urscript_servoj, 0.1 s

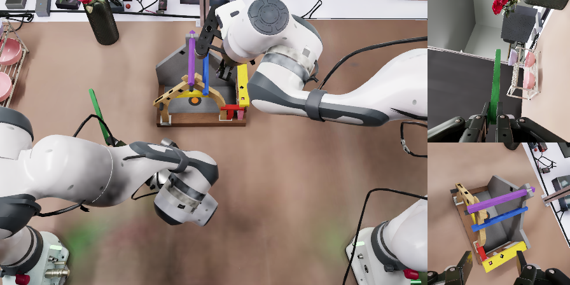R joints 39 -3 13 -113 -20 133 -8, 432 -48 403, 45 17 -88, 86 -36 37, 61. L joints -82 20 0 -128 52 68 -77, 266 269 258, 62 78 1, 15 -11 -98, 11. Camera -188 0 1147, 45 -2 -89, -1 -100 1
servoj([0.6802, -0.0556, 0.2267, -1.9802, -0.3431, 2.3283, -0.1438]) # right
rq_move(78) # right
servoj([-1.4399, 0.3426, -0.0008, -2.2359, 0.9096, 1.1810, -1.3391]) # left
rq_move(222) # left

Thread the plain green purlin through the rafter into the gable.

servoj([0.6797, -0.0248, 0.2272, -1.9587, -0.3516, 2.3445, -0.1419]) # right
rq_move(79) # right
servoj([-1.4742, 0.4556, -0.0411, -2.1203, 0.8797, 1.1193, -1.2283]) # left
rq_move(254) # left
